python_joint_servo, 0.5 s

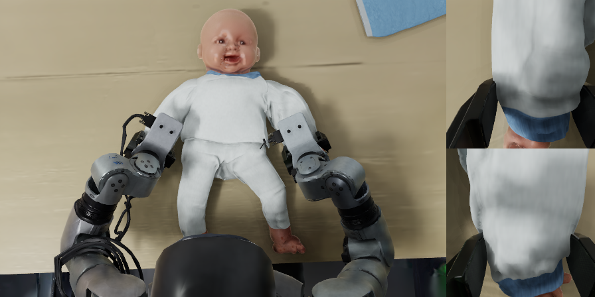R joints -32 -28 9 -21 74 92 -52, 264 -151 26, 49 -3 -87, 36 -90 24, 57. L joints -34 37 -13 -21 -81 92 54, 263 144 23, 47 -2 -88, -47 -85 -23, 55. Camera 149 2 861, 12 1 -99, 0 -100 -1
right.servo_j([-0.560, -0.492, 0.158, -0.367, 1.299, 1.599, -0.900])
right.gripper.move(0.057)
left.servo_j([-0.585, 0.650, -0.229, -0.371, -1.415, 1.600, 0.936])
left.gripper.move(0.055)

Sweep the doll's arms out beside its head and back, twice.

right.servo_j([-0.526, -0.435, 0.162, -0.334, 1.542, 1.535, -1.238])
right.gripper.move(0.070)
left.servo_j([-0.549, 0.627, -0.265, -0.355, -1.669, 1.494, 1.267])
left.gripper.move(0.070)
